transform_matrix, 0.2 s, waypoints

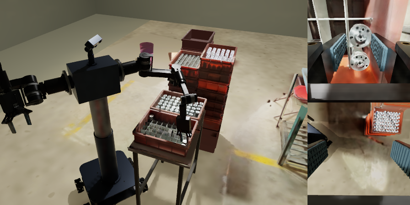R 354 -490 478, 32 2 -95, 61 -77 19, 84. L 535 457 101, 9 8 -99, 78 61 12, 37. Base. Head 45 42. Camera 1498 -349 1279, -72 41 -56, 49 87 0
right matrix: 0.724 0.613 0.318 0.354 0.641 -0.767 0.019 -0.490 0.255 0.190 -0.948 0.478; gripper: 0.084
left matrix: -0.614 0.784 0.088 0.535 0.789 0.609 0.078 0.457 0.008 0.117 -0.993 0.101; gripper: 0.037
base: 0.000 0.000 0.000
head: 0.787 0.734

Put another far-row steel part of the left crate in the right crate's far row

right matrix: 0.724 0.613 0.317 0.354 0.641 -0.767 0.018 -0.490 0.254 0.190 -0.948 0.478
left matrix: -0.618 0.781 0.090 0.529 0.786 0.612 0.083 0.466 0.010 0.122 -0.992 0.132; gripper: 0.022
